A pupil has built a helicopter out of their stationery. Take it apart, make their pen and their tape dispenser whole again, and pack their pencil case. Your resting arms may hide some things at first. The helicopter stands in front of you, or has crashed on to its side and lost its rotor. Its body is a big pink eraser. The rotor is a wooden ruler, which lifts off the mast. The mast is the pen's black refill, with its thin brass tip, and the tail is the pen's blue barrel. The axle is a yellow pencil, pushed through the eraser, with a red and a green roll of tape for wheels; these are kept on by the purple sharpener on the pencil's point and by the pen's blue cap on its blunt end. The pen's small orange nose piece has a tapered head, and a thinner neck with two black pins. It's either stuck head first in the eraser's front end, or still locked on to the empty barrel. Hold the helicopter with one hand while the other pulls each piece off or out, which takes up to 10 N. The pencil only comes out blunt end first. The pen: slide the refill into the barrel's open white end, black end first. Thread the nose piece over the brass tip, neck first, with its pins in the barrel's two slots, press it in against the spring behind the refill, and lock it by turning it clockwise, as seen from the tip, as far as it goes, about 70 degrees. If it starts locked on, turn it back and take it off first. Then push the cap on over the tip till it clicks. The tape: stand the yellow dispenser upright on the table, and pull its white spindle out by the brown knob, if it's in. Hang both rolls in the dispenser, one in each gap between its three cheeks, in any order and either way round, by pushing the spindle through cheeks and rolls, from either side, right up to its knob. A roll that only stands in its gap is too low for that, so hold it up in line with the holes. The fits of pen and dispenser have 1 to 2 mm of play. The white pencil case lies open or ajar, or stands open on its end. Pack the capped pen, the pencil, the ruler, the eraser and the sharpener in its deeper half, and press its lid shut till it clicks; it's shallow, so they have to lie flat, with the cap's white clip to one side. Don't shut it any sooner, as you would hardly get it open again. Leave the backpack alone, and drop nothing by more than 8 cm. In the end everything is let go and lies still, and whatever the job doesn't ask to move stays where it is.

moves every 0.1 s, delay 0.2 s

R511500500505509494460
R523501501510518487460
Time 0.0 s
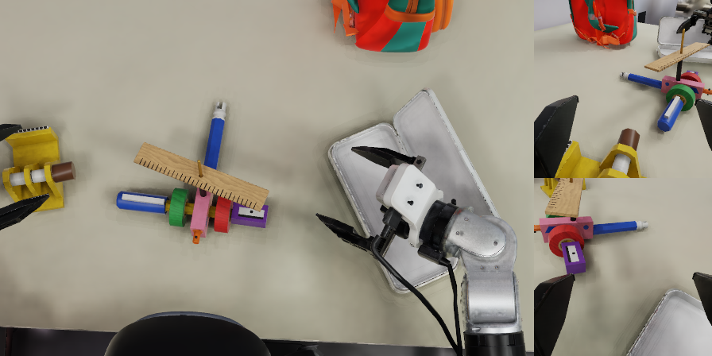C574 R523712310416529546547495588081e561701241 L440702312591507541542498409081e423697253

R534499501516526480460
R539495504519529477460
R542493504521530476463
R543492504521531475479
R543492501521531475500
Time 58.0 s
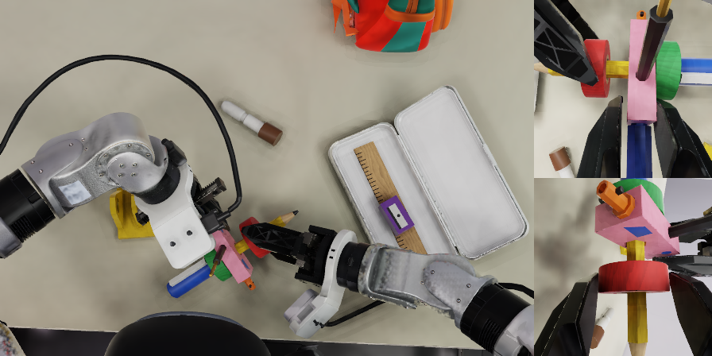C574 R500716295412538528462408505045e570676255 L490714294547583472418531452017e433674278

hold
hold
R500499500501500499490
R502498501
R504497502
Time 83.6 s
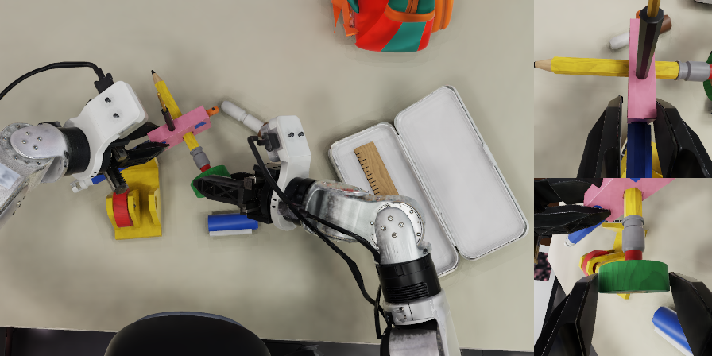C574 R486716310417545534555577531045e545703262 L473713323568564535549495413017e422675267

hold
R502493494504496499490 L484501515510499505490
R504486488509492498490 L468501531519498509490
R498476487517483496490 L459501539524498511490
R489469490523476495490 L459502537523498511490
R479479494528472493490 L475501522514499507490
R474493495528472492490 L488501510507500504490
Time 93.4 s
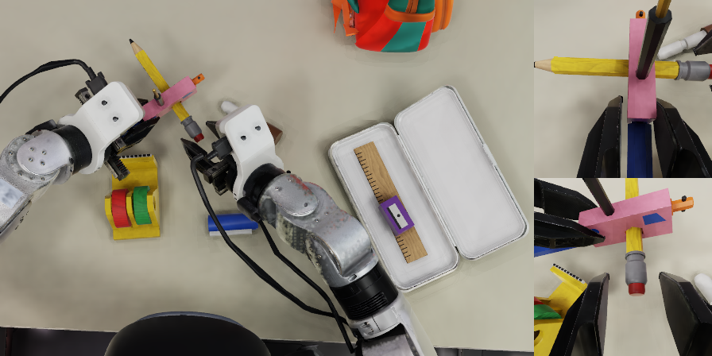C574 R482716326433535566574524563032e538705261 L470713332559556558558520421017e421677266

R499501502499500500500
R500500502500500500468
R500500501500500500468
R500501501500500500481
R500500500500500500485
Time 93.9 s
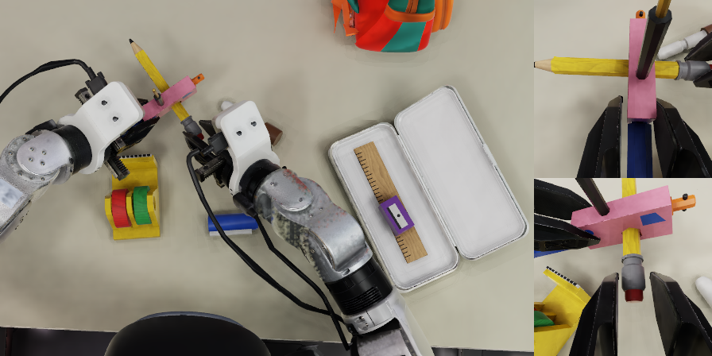C574 R481717327433535566574524563017e537705262 L470713332559556558558520421017e421677266

R500500500500500500486
R500500500500500500486
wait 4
R500499500498500499490
R501499500496500498490
R502500498497500498490
R503501495
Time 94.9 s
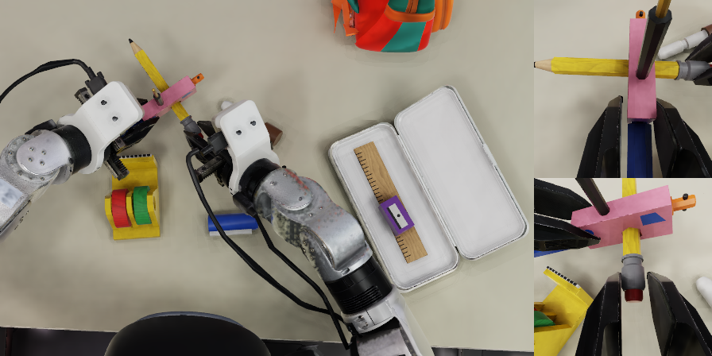C574 R481717327433536565574524563015e537705262 L470713332559556558559520421017e421677266

R505501492
R507502490
R508503487 L499500502
R509505485 L497501503
R512506480 L496501503
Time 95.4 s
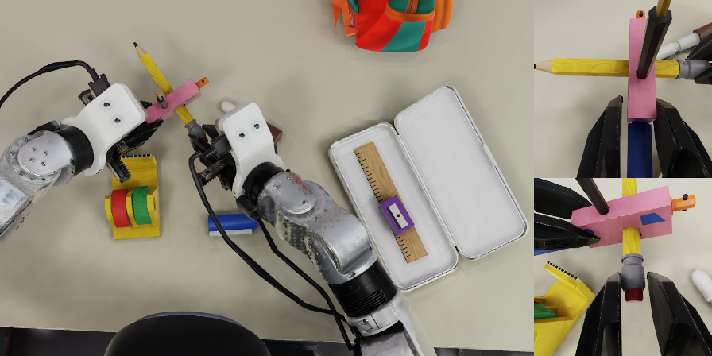C574 R483717326435538566575523562015e539705261 L471713331561556556557519420017e421677266

R515507477 L496500502
R516507475 L498500501
R516507475
R516507476
R514506479
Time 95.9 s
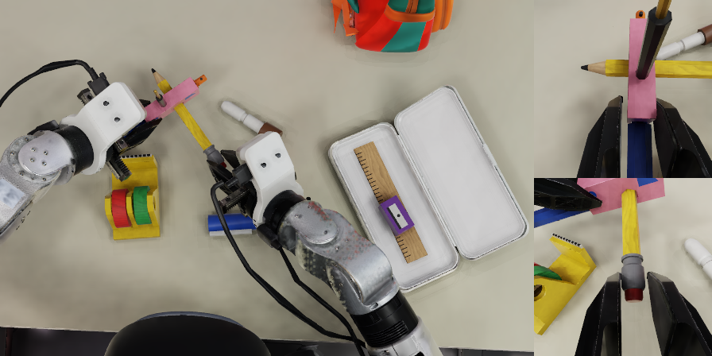C574 R488719318435537566575523562015e544708254 L470713331559556557558520421017e421678266

R511505482
R506504487
R505503490 L503501497
R505502491 L506502496499503499490
R506503491 L505501497
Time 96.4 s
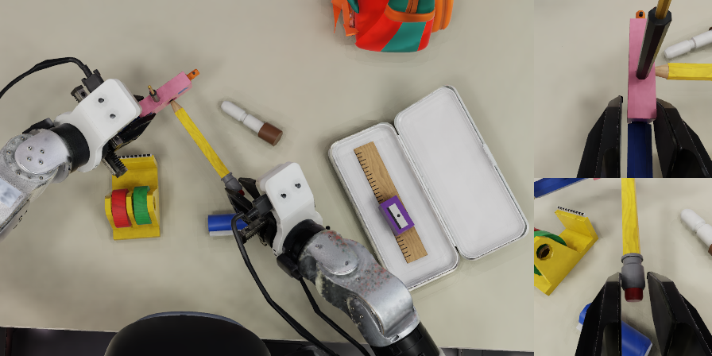C574 R493721311434538565575523562015e549708246 L469713332557556560560521423017e421677266

R506502492 L503501498
R506502492 L502501499
R506502492
R504501493
R503500496
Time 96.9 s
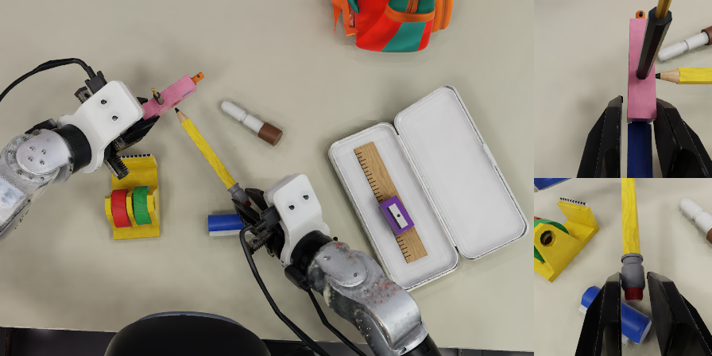C574 R495722307434538565575524562015e551708243 L470712332559556558558520421017e421677266

R502500498
R502501498
R501502498
R501502498
R501501498
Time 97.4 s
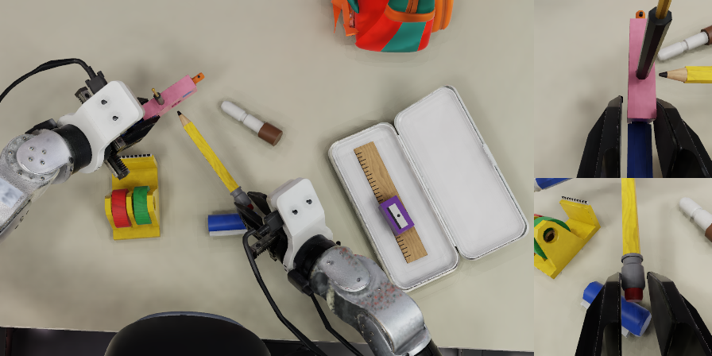C574 R496722307434538565575523562015e551708242 L470713332559556558558520421017e421677266

R501501498
hold
hold
hold
hold
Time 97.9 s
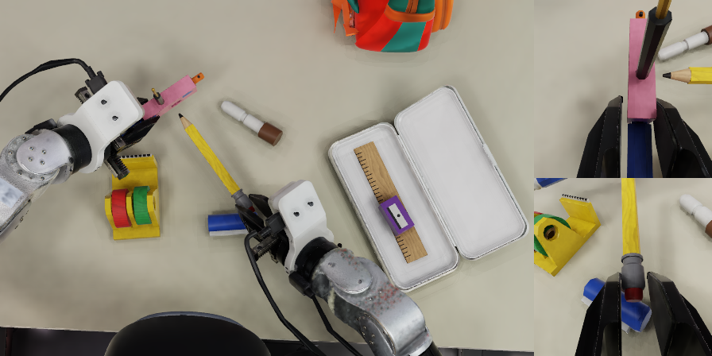C574 R496722306434538565575524562015e553708240 L470713332559556558558520421017e421677265

R514500493498502499490 L502497492506508505490
R529500486497504498490 L503493485511516510490
R550495481496507496490 L505488477517525515490
R562489482495509495490 L507487474520529517490
R570484483495510494490 L508487472521530519490
R572483484494511494490 L510488471521531519490
R567484486495511494490 L514492472521531519490
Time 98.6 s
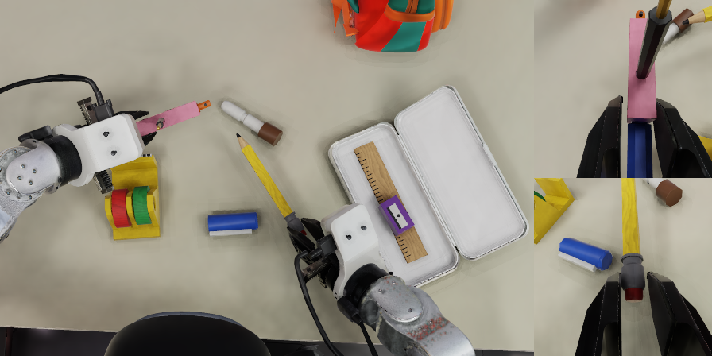C574 R515722298442547567581524553015e561701230 L471708325565555552530545416017e418674262

R562484489496510495490 L517494474521531519490
R544495494498507497490 L521498477521531519490
R531507498499506497490 L522501480521530519490
R517509501501504498490 L524506485521530519490
R512507501500503498490 L526509487521530519490
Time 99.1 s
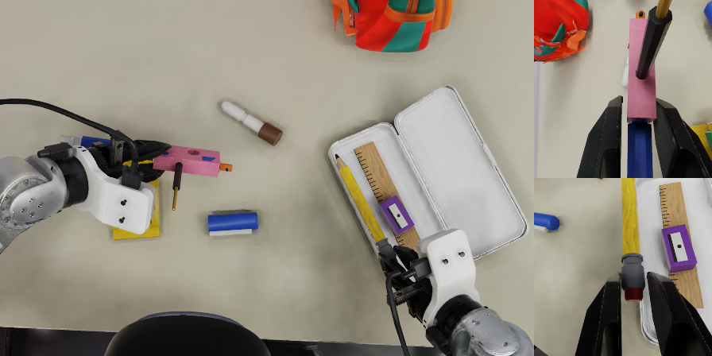C574 R538718291454556569588523541015e568689218 L477705314571558539478571433017e417671260

R507504500 L524511490520528518490
R506503500 L521511492519526517490
R506503500 L517510494516521515490
R506503500 L514509496513518513490e510508513
R505502500 L507506498508510508490e506506507
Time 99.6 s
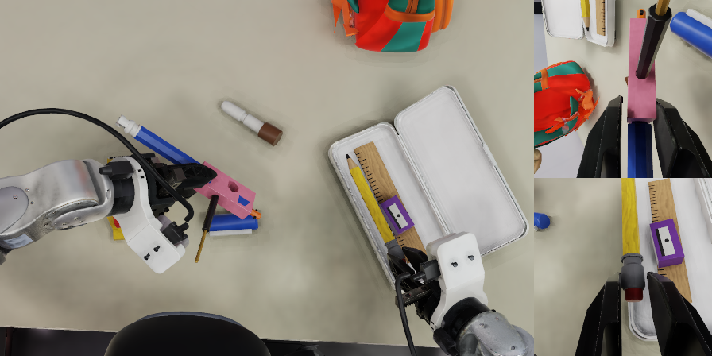C574 R540719291455555570589522540015e567689216 L489708308570566527439575477017e421673266

R503501500 L503500500504504503490
R502500500 L499498502
L500498501
L500498502
L500498502
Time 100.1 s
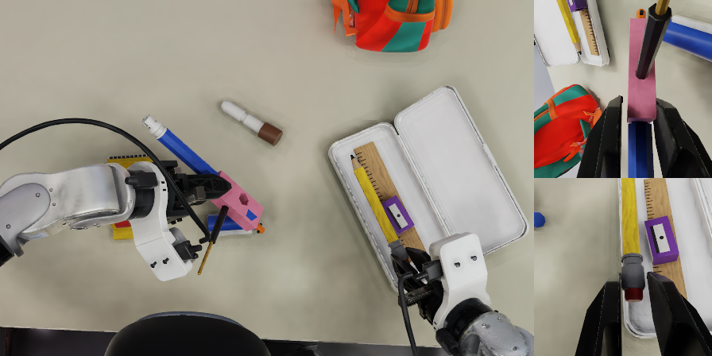C574 R542720291456556570590522539015e567689216 L491710307567570524429570492017e423675269

L500498501
L500498501
hold
hold
hold
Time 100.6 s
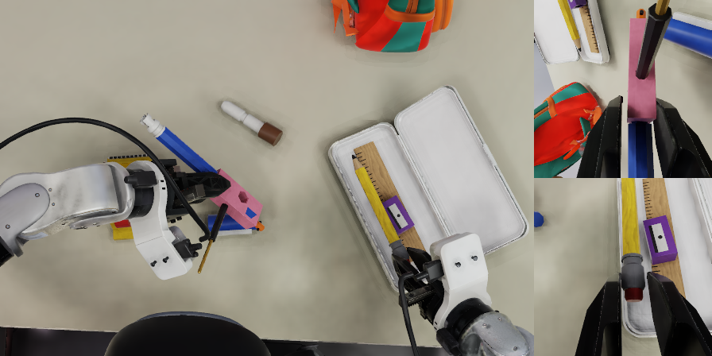C574 R542720291456556570590522538015e567689216 L491710307567570524430571492017e423675269

R499506500500499499490
R499511500
R498512500500498500490
R498509501
R498508501
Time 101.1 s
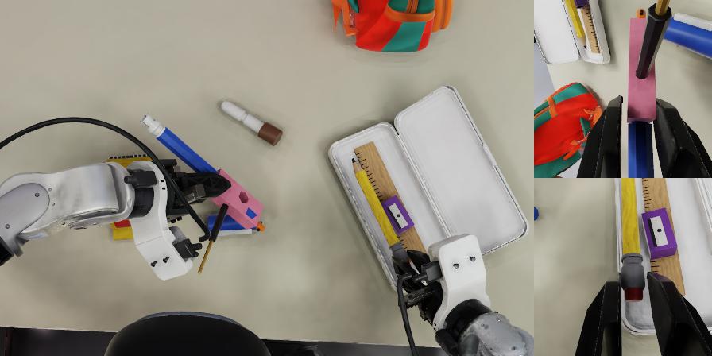C574 R542722290457557570590521539015e567689216 L491710307567570524430571492017e423675269

R498508501
R497506501
R497505501
R497505501
R498504501501499500514
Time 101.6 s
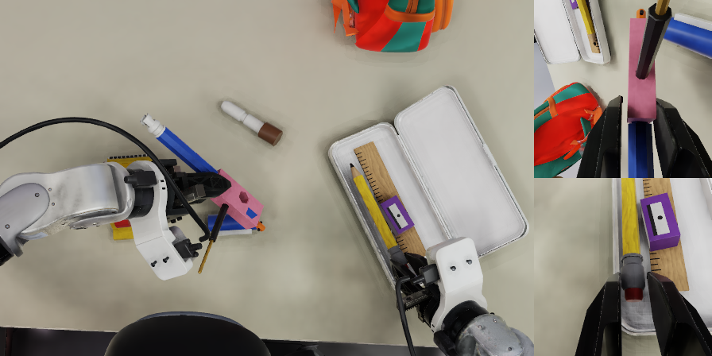C574 R542726290456557569590521539015e566691216 L491710307568570524430571492017e423675269

R498501501501499500508
R497499501501499501505
R497499501
R497499501
R497499501
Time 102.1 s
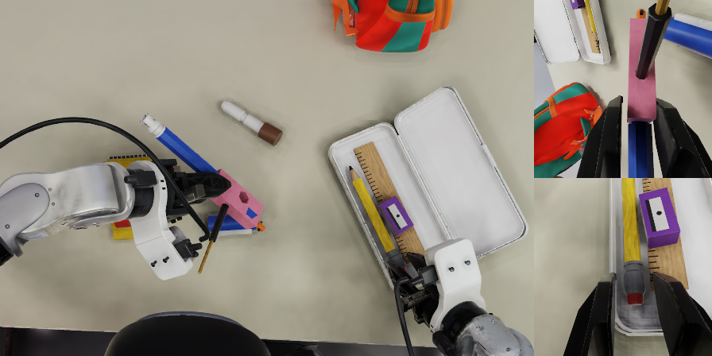C574 R542727290456557569590520539022e566692216 L491710307568570524430571492017e423675269

R498500500
R498500500
hold
hold
hold
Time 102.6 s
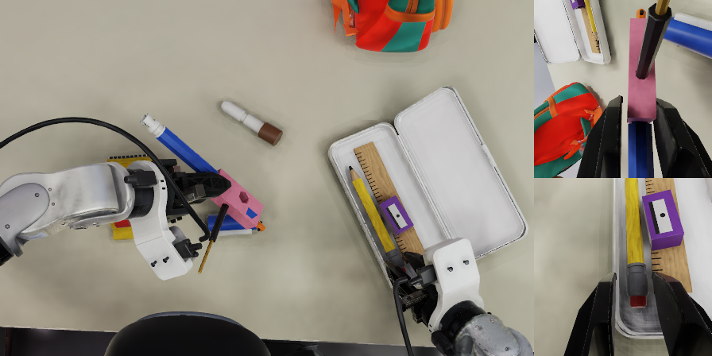C574 R542727290455557569589521540022e566691216 L491710307568570524430571492017e423675269

R502487495 L500501501
R505473490500498500500 L501502501500499499490
R488469496498485502506
R469471506496472504506
R455481512493464505500 L500502499
R453491509489464505500 L500502499
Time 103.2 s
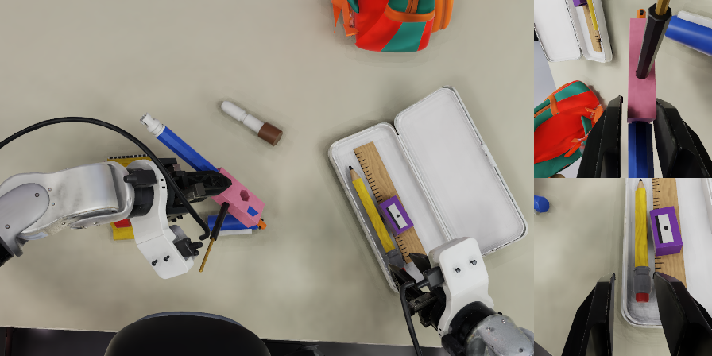C574 R540719290449557564584520550025e568687219 L491709307568569525431572491017e423675269

R454497508487464503500 L500502500
R456501506486464500500
R464506505486468497500
R469509504487472496500
R477514501491483496500
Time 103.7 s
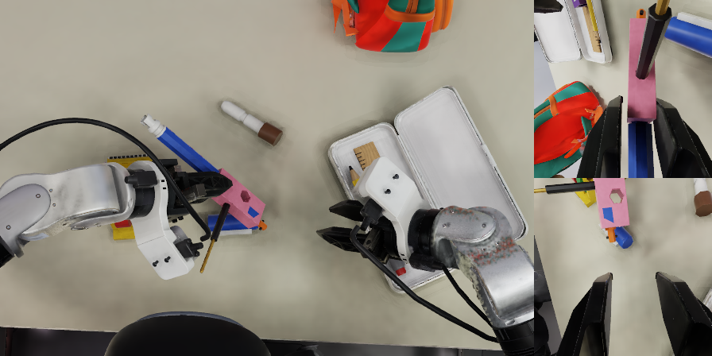C574 R518710298419555520542529586027e570684248 L492710307568569525431572491017e423675269

R481517500494491497500
R490512499497497499500
R496503502
R501497504
R500496504
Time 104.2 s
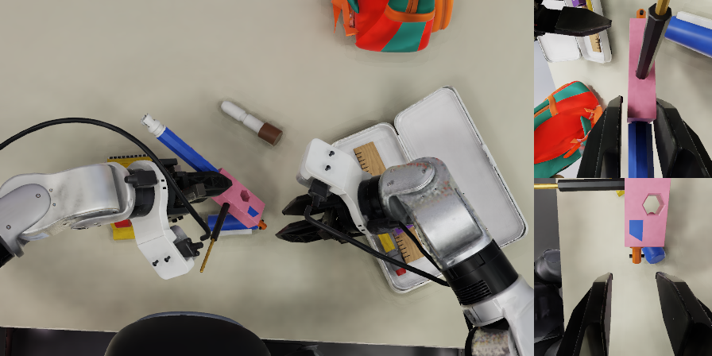C574 R508716297419558495523539589027e563685262 L491710307568569525431572491017e423675269

R500496504
R500496504
R500496503
R500497502
R500498502
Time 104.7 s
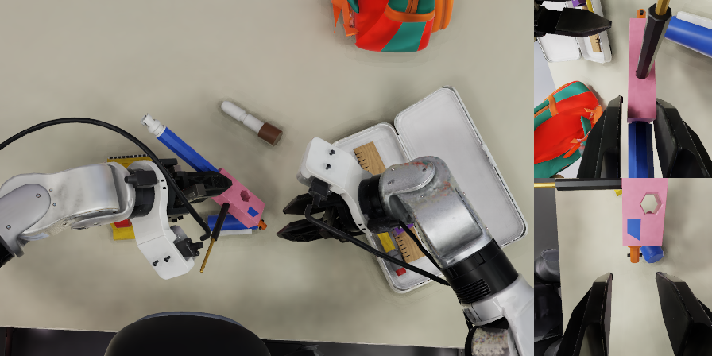C574 R508716298419559496523539589027e563685262 L491710307568569525431572491017e423675269

hold
hold
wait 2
R493506500
R486512499
R484515499501500500500
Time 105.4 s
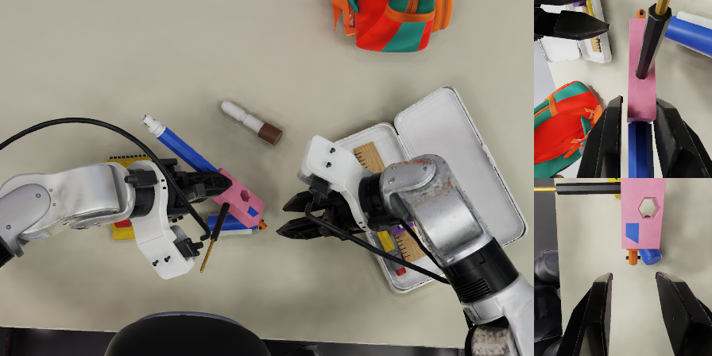C574 R508715298419558496523538590027e563685262 L491710307568569525431572491017e423675269

R487514498
R492511498
R494509497
R497507497
R497505497
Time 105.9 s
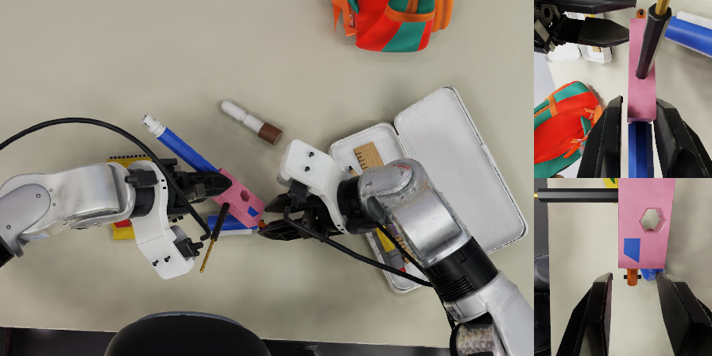C574 R502719299419558498523536590027e560688263 L491710307568569525431572491017e423675269

R498504498499499500472
R499503498499499500472
R499503498499499500485
R499502498499500499489
R499502498499500499489
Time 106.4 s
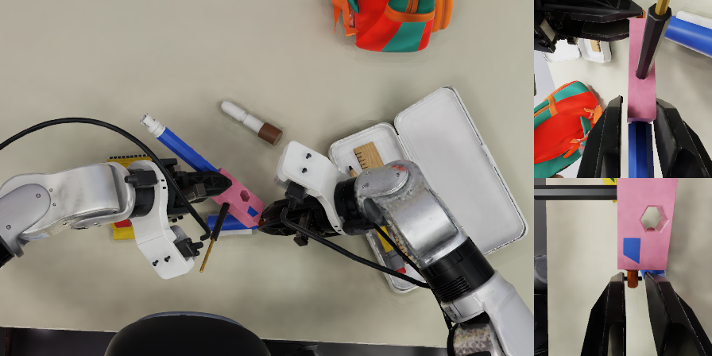C574 R502720299419558497523536590011e560689263 L491710307568569525431571491017e423675269

R500502498499500499489
hold
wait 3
R500500499499500498490
R500500499498500497490
R502502498498500497490
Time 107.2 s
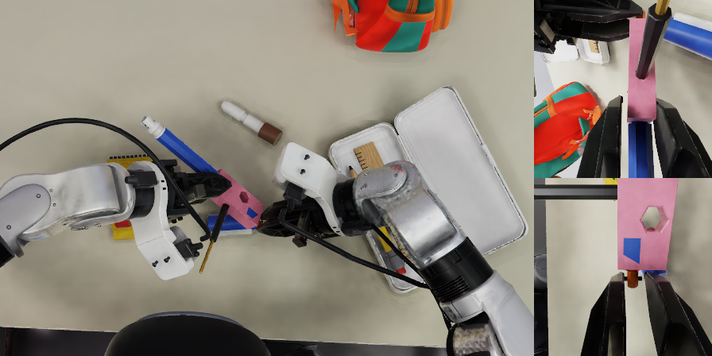C574 R502720298419559497523537590011e559689264 L491710307568570525430571491017e423675269

R503503497
R506506496
R509508494
R511510493
R512510493 L499498501
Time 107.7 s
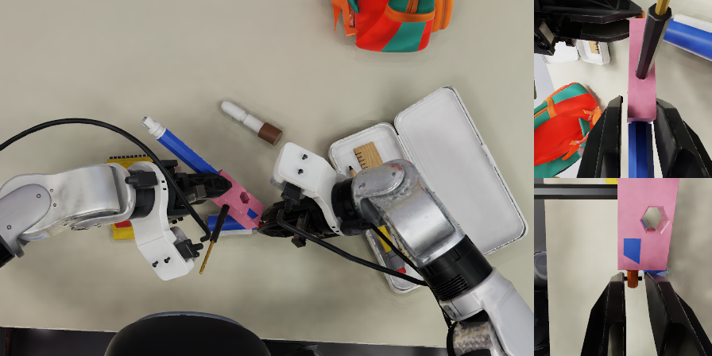C574 R502720298420560496523536590011e560688264 L492710307568570524430571491017e423675269

R513512494498501498490 L498498503
R513512495497501497490 L498498503
R514514494497502496490 L497498504
R516516494496502496490 L497498504
R517516493496502495490 L497499504
